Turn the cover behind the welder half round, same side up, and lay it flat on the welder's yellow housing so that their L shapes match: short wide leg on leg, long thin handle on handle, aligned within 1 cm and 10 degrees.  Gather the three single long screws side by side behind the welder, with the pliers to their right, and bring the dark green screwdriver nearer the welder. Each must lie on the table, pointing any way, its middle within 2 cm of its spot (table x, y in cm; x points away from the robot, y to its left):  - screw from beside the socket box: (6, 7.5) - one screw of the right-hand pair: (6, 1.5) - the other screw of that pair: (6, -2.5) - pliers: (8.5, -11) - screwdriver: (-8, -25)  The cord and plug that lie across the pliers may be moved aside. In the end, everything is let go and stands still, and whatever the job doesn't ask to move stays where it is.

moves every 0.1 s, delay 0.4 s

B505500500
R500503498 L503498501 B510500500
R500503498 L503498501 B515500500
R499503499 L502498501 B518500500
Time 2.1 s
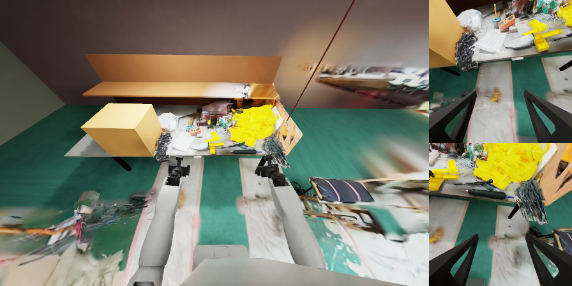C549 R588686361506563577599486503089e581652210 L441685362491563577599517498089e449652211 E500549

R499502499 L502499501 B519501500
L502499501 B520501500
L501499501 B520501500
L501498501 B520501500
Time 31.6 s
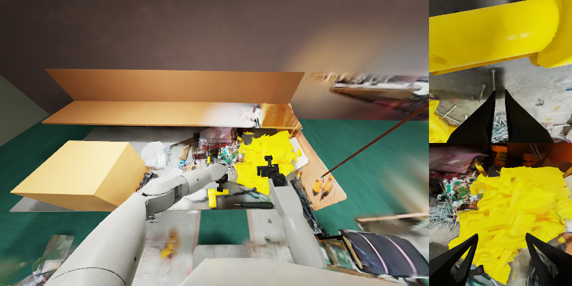C549 R589685359506563577599486503089e583651209 L513732349500600501401500511017e447620284 E500549

hold
hold
hold
L501497499
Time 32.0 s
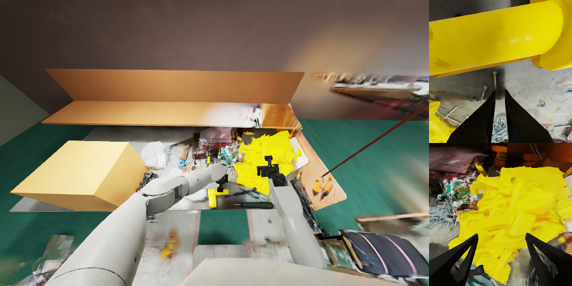C549 R589685359506563577599486503089e583651209 L514732348500600500401500511017e448621283 E500549

L501495496
L500497497
L498502499
L494505501
L495505501
L498502500
L497501500e501504496
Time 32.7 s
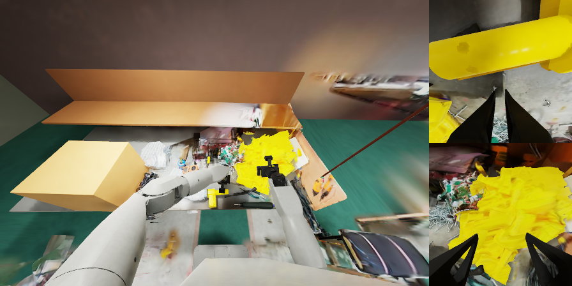C549 R589685359506563577599486503089e583651209 L517731346501600501401501513017e447621283 E500549

Le501504496
L498502498
L498501499
L498499501
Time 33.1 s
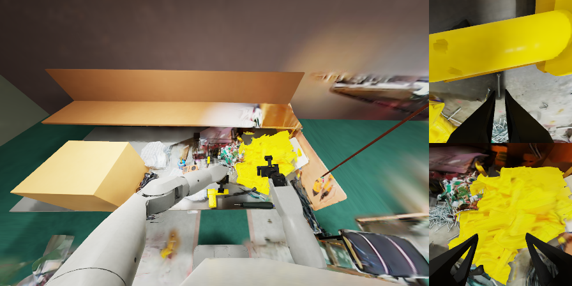C549 R589685359506563577599486503089e583651209 L515732347501600501401500512017e447621283 E500549

L499499502
hold
hold
hold
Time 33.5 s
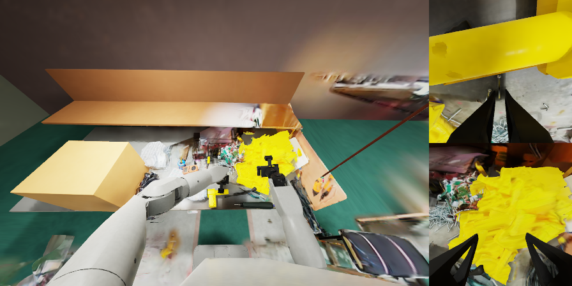C549 R589685359506563577599486503089e583651209 L515733346501600501401501512017e448622282 E500549

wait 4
L500501500
L500500500500500500483
L500500500500500500483
L501500499500500500495
hold
L498488501
L496476503
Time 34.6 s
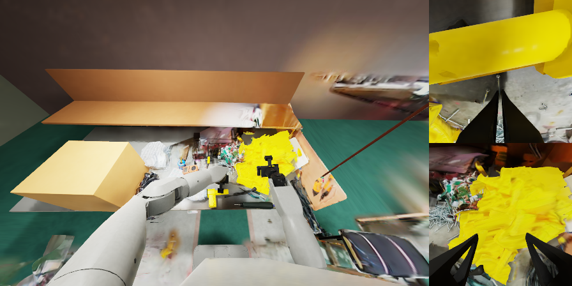C549 R589685359506563577599486503089e583651209 L515733347500600500401500511004e448622282 E500549

L483476506500499499498
L462484511
L443492514501496501498
L434496513501495501498
